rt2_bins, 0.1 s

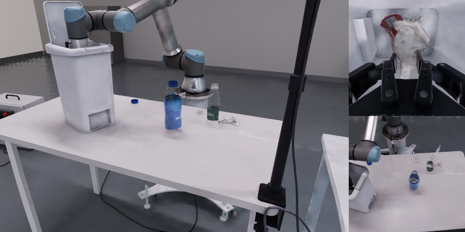R 674 56 159, -3 -5 -100, 11 -99 5, 36. Camera 1030 1127 484, -56 -72 -40, -79 61 0

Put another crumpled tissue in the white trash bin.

0 128 128 128 128 128 128 195
